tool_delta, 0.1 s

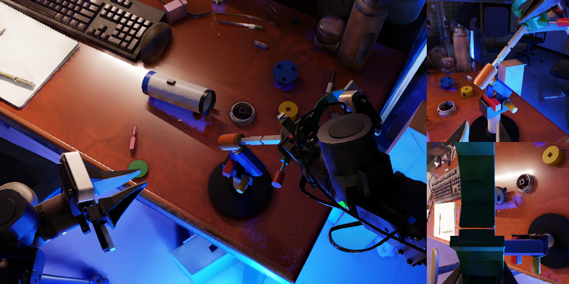R 99 604 335, -32 59 74, 61 73 -32, 28. L -139 651 290, 89 1 46, 46 -2 -89, 23. Camera 879, -3 88 48, 100 3 0

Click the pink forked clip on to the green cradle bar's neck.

R497499509500498500472 L504496500503502502501
